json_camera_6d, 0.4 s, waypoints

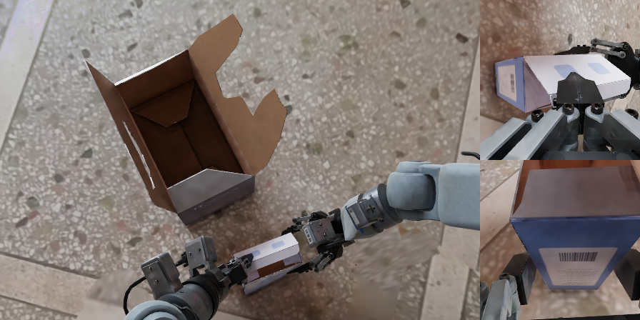R 85 184 1257, -71 45 54, -38 -89 25, 62. L 17 168 1140, 45 -23 86, 75 -42 -51, 0. Camera 1329, 0 -24 -97
{"right": {"position": [0.085, 0.184, 1.257], "rotation": [-0.593, 0.031, -0.804, -0.381, -0.891, 0.246], "gripper": 0.062}, "left": {"position": [0.017, 0.168, 1.140], "rotation": [-0.484, -0.875, 0.017, 0.751, -0.425, -0.506], "gripper": 0.000}}

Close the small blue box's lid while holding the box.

{"right": {"position": [0.084, 0.183, 1.256], "rotation": [-0.593, 0.031, -0.805, -0.380, -0.892, 0.245], "gripper": 0.055}, "left": {"position": [0.025, 0.197, 1.166], "rotation": [-0.483, -0.876, 0.024, 0.748, -0.426, -0.508], "gripper": 0.000}}
